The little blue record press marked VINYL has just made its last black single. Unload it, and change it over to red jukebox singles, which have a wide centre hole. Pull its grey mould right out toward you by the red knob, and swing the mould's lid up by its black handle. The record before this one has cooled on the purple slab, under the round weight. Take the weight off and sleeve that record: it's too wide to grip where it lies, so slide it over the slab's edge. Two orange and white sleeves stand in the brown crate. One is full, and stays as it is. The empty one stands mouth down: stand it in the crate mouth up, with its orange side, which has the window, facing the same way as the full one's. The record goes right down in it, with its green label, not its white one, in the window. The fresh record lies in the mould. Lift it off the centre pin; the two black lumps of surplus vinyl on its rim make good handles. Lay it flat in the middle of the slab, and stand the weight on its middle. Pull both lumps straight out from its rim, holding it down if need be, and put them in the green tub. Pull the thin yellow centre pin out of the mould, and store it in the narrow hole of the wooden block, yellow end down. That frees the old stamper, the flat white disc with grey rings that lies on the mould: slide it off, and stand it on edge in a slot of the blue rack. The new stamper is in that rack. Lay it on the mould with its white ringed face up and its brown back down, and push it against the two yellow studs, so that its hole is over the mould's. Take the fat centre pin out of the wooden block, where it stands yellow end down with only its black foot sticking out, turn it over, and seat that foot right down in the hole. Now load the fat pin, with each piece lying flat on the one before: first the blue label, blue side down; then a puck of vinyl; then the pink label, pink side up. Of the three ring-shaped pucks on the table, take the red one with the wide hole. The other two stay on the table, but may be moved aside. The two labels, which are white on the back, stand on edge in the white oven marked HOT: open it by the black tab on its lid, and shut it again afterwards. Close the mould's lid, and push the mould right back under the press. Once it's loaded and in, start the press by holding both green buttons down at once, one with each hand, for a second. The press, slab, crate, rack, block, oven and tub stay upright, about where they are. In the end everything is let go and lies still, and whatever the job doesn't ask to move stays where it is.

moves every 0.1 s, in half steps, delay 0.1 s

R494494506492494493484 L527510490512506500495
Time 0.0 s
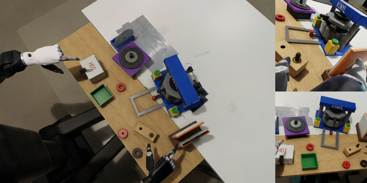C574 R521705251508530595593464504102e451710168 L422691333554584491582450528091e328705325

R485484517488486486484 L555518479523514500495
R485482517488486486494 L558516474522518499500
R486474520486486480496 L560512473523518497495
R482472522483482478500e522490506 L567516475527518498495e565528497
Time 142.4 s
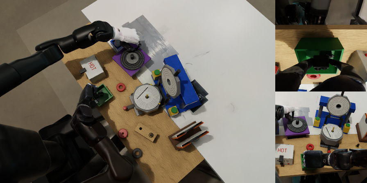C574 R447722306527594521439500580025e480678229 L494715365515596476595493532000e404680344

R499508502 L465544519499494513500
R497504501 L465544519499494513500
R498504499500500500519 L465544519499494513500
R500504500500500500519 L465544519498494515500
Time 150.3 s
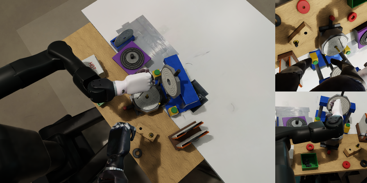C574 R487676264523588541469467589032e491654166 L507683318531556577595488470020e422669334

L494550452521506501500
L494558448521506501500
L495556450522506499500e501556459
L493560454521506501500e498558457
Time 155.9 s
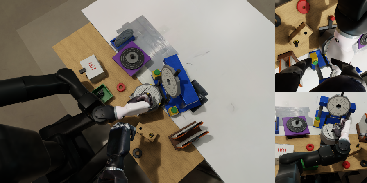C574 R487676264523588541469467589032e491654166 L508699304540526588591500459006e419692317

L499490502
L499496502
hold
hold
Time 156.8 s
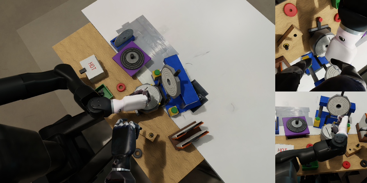C574 R489670268508584554476449583032e491656165 L504695307540548578590496457006e417689324

R515474525524502530500 L477470531464502506500e487464553
R512480526522502529500 L482464531465500504500
R513482529524502530500 L483464529465500504500
R510484529524502530496 L485468521465502504500
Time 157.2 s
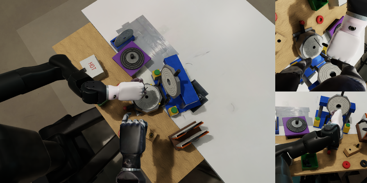C574 R491665274493574567489432573032e490661166 L500690311537570561589490456006e414684332

R511486528524502530500 L489470519464502506500e490460540
R510486529524500530500 L493470512464502506500e492456540
R510486529524500530500 L496464514466500506500
R510486529525500532500 L498468511466500506500
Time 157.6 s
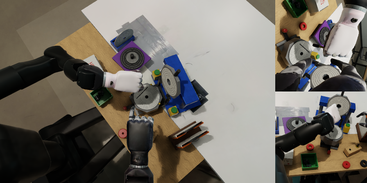C574 R494661279480559578504421561032e489668170 L497686312534585540589485457006e412679338

R509486531525500532500 L498470508464500506500
R509490531525502532500 L499472506462500505500e493470524
R508492530525500532500 L498472508464500506500e492468525
R508496530524500533500 L496472514465500507500
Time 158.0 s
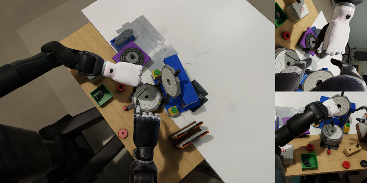C574 R496658284471539587521414546032e487676176 L496681312529594516589480460006e411675341

R509500531523500532500 L498472511463500508500
R507500532524500530500 L499472509463500508500
R507498532525500532500 L499474506464502506500
R501500522515500521500 L499476502464502506500e495482513
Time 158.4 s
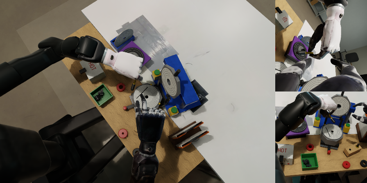C574 R498657289466518592539414531032e484683182 L495676312523597490590475464006e410672344

R498504511507500509500 L503476499463502508500e495480513
L505476499464500509500
L509476493464500509500
Re507492497 L511476486463500508500
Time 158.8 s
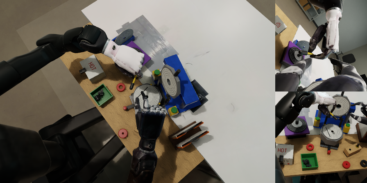C574 R498658291465514593543414529032e483686185 L494672311517593468591472469006e410670345

Re507490497 L514476480463502508500
L513482475464504509500
R503496499 L512484479470502508500e511494493
L510488483475502506500e507492497
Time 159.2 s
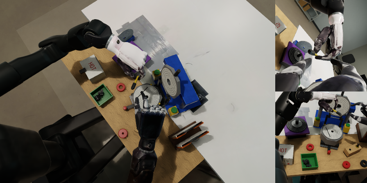C574 R498657291465514593543414529032e483686184 L496666307511582444592470474006e413670343

L508492491485500505500
L507494492486500503500
L506490490484500504500
L508492486484500504500
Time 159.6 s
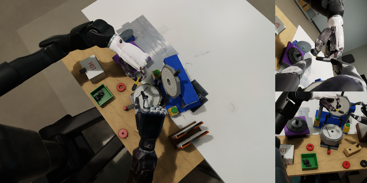C574 R498657291465513593543414529032e483686184 L497665306509576436592470477006e414669342

L510492487483500506500
L507494488486500503500
L506496494492500502500
L502500497
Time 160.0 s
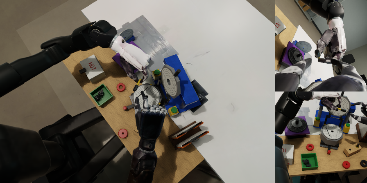C574 R498657291465513593543414529032e483686184 L498663304507571430593469479006e415670341

hold
L502500497
L502500497
hold
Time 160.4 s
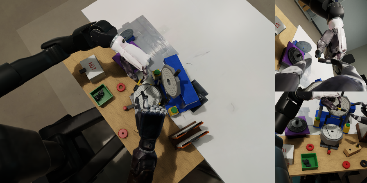C574 R498657291465513593543414529032e483686184 L498663304507570429593470479006e415670341

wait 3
R495502504
R489506510499502497500
R486508512500504496500
R480508514503504495500
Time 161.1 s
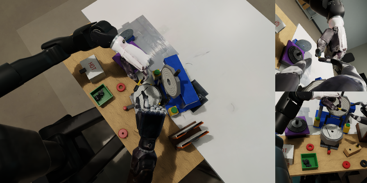C574 R498658292467514593542414528032e483686185 L499664304507570429593470479006e415670340

R484508516
R487508518
R490506517
R490502517
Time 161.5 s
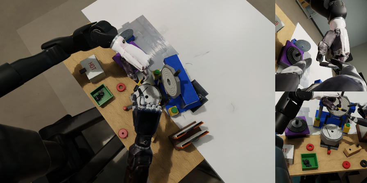C574 R495659294468514594541413527032e482688187 L499664304507570429593470479006e415670340

R491502518
R492502516
R495502513
R495500509
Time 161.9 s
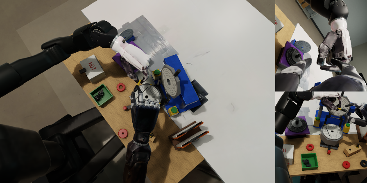C574 R494659297468514594541413527032e482688189 L499663304507570429593470479006e415670340

R497500505
R498500503500500500469
R499500502500500500469
R499500502500500500494
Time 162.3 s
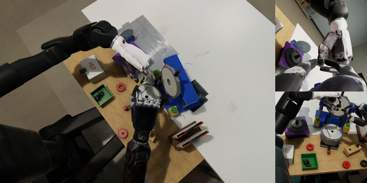C574 R494659297468513594541413527011e482689190 L499663304507570429593470479006e415670340

R499500502500500500494
R499500502500500500494
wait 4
L500500500502500501529
L500500500502500501529
L500500500501500498517
hold
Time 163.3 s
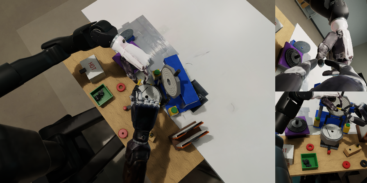C574 R494659297468513594542413526011e482689190 L499663304507570429593470480023e416670340

hold
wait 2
L498486515
L497470528
L498460538
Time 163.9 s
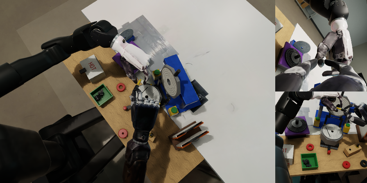C574 R494659297468513594542413526011e482689190 L498662305506570429593470479024e416668341

L497452545
R502526485483498506494 L499468529
R504550470468496511494 L499484513e493476515
R510560457462498512494 L499496502e493484512
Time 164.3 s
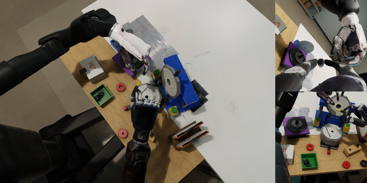C574 R494664296465521591544418536011e483687187 L498656310507569428593469479024e416663343

R513562454462500512494 L500502507
R511564455460498513494 L501498505
R511564455460498513494 L501496503
R513562454461498511494
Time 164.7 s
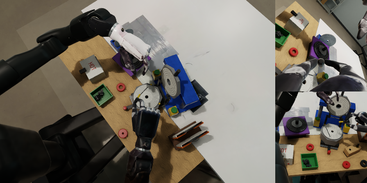C574 R495677288460541582551436558011e485682179 L498656311506570429593470479024e415662344

R512558456462498512494
R514558457461498514494
R513558459461498514494 Le495488509
R515556460462498512494 Le495488509
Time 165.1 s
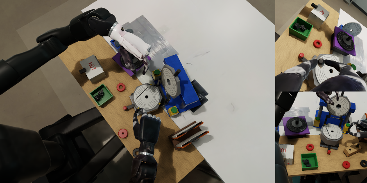C574 R495690280452557567554459574011e487676175 L498656310507569428593469479024e415662344

R514554462463498511494
R512530477477500507494
R510524480481500508494
R506528478479498508494
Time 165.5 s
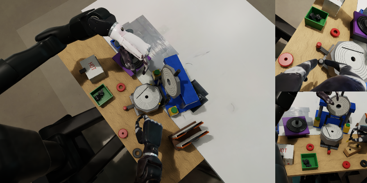C574 R496698275447565554554477581011e489672174 L498656311507570429593470479024e414661345

R506532478479498508494
R507520485485500505494
R506516490488500504494
R503514490490500505494
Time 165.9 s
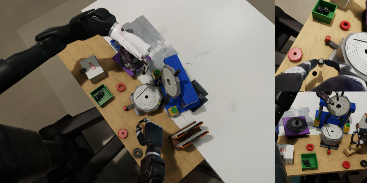C574 R497704271444569545554490583011e490670175 L498656311507570429593470479024e414661345

R503512490491500504494
R501512491491500504494
R501512494491500504494
R501512494492500505494
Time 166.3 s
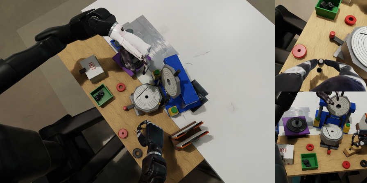C574 R498707269442571540554497584011e490669176 L498656311507570429593470479024e414660345

R501510494493500503494
R500506496 Le497492505
Le497490505
hold
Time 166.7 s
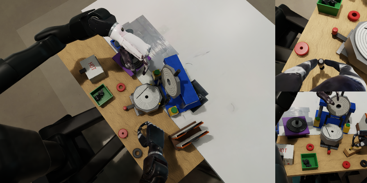C574 R498708268442572538554499584011e491669176 L498656311507570429593470479024e414660346

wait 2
R499502502
hold
R498504503
R499506502
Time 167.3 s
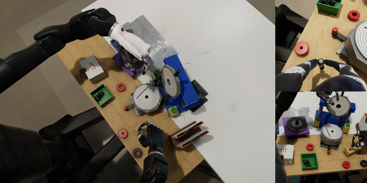C574 R498708268441571538554500584011e491669177 L498656311507570429593470479024e414659346

R500508500
R500510500
R498510499
R500512500
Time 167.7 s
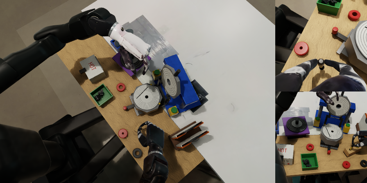C574 R498709268441571538554500584011e490669177 L498656311507570429593470479024e414659346

R500514500
R500518500
R498520499
R498520499
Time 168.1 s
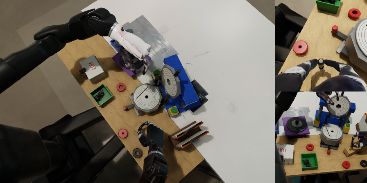C574 R498711268441571538555500584011e490670177 L498656311507570429593470479024e414659346

R498522499
R498520499
R497520501
R498520499
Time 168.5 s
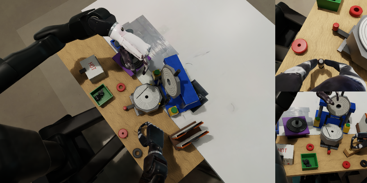C574 R498714268441571538555500584011e490672177 L498656311507570429593470479024e414659346

R498518499
R498512499
R497508501
R498506499
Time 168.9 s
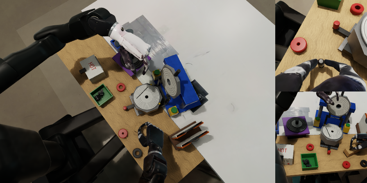C574 R498716268441571538555500584011e489673178 L498656311507570429593470479024e414659346

R498504499
R498504499
R498504499
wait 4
R500502500499498502520
R500500500499498502520
R499498502500500500511
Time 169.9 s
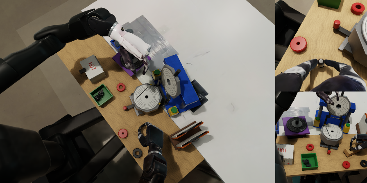C574 R498717268441571537554501584018e489673178 L498656311507570429593470479024e414659346

R501496503
hold
R504498500
R517480491
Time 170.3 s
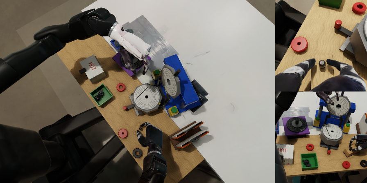C574 R498717268441571537554501584019e489672178 L498656311507570429593470479024e414659346

R532460482
R539448493493498489507
R541446506486498477507
R533444527482494471508
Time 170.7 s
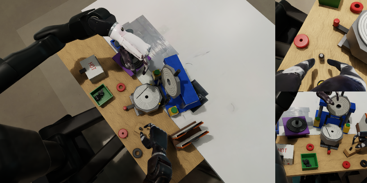C574 R504711266444576534554502584022e492667179 L498656311507570429593470479024e414659346

R522444537482490468507
R521450543482490468509
R517454545482488468507
R517466545479488469508
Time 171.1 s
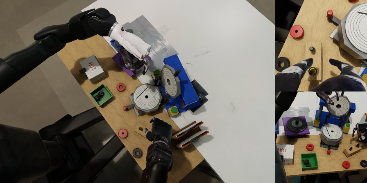C574 R508704271460590518550504587029e496658188 L498656311507570429593470479024e414659346

R517474545479490469507
R516480547481490470509
R513484545481490470507
R514486543479490469509
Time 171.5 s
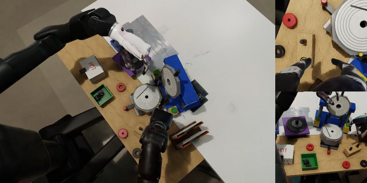C574 R513702278479598502546508588036e497651201 L498656311507570429593470479024e414659346

R513486545479490469507
R513492545481490470508e488486574
R512498547481490470507e485492575
R506514541480490474505
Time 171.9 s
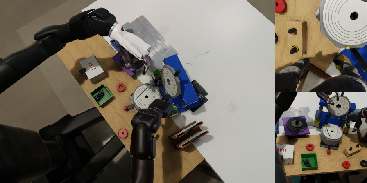C574 R517701284501599487544511589043e495647213 L498656311507570429593470479024e414659346

R502520536481490477500
R501516529485492482500
R502514524489494487500
R503512518490496489500
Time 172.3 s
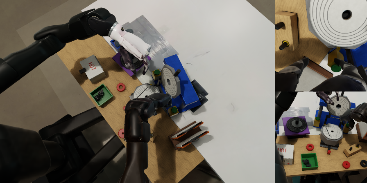C574 R519705289515596478542514590043e493647223 L498656311507570429593470479024e414659346

R502512515492496490500
R501510514492496490500
R502510513492496490500
R502510513492496490500
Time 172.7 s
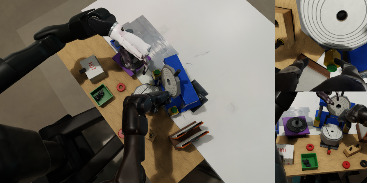C574 R520707291520594474541516590043e491648227 L498656311507570429593470479024e414659346

R501508510495498492500e491516515
R499502506e496514507
R495506501
R497506498
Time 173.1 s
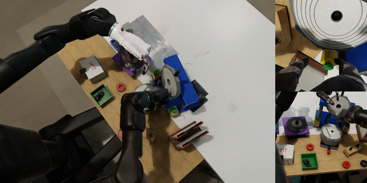C574 R520707292525592471541517590043e490649230 L498656311507570429593470479024e414659346

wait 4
R500506500
R500512500
R500514500
R499516502
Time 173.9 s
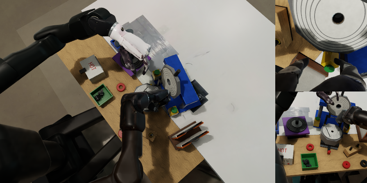C574 R520709292525592471541517589043e489651230 L498656311507570429593470479024e414659346

R499516502
R499516502
R499510502
R500504500
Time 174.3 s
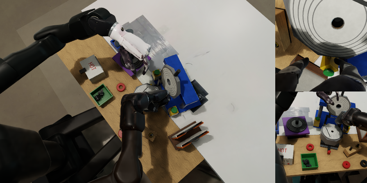C574 R520711292525592471541517589043e489652230 L498656311507570429593470479024e414659346

hold
hold
R489502503 L502490497491490507500
R478502506 L503478495483480513500
R469502509 L496478500478476517500
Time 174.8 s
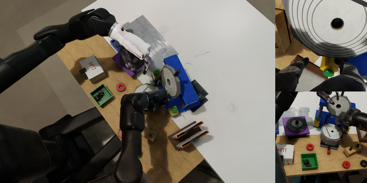C574 R519711292525592471542517589043e489652231 L499654310509567426596473487024e413660347

R464502509 L489484510476476516500
R462502510 L483492520476476516500
R463502508 L479498523476476516500
R463502511e493516508 L478506524476476516500
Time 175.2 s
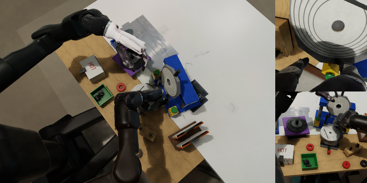C574 R513711294525592471542516589043e488653232 L497651313515555418598484507024e408661350

R463502511e492518509 L478512524475478518500
R470506508 L479524523475478518500
R479506504 L481536528480476521500
R487506502 L482544531486478524500
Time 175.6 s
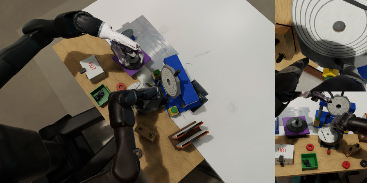C574 R509711295526592471542516589043e487654233 L493654317522540411597499524024e400658355

R491506499 L483544520482480522500
R497486498 L485546514480480521500
R502468497 L483548513479480523500
R515464472508498507500 L482548515479480523500
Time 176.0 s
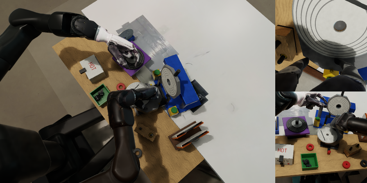C574 R508710295524592470541518589043e488654231 L491662320530529409592517536024e392651360

R530466446517498510500 L482546515478482522500
R533480450512502507500e531506425 L488530509487490513500
R535496434511506504500e526520418 L491528507491492511500
R527504428516502508500 L491528507488490512500e490486505
